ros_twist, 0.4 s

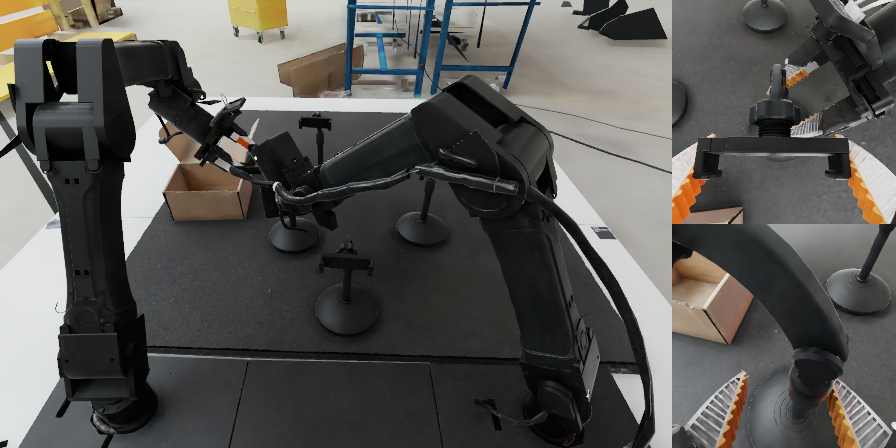R 393 115 121, 78 27 -56, 31 -95 -2, 50. L 405 177 197, -3 -76 -65, -100 4 0, 73. Camera -207 -4 561, 76 2 -65, 2 -100 0

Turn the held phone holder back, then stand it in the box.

right_twist: {linear: {x: 0.001, y: -0.001, z: -0.001}, angular: {x: 0.00, y: 0.01, z: 0.00}}
right_gripper: {position: 0.050}
left_twist: {linear: {x: 0.000, y: 0.000, z: 0.000}, angular: {x: 0.00, y: 0.00, z: 0.00}}
left_gripper: {position: 0.058}
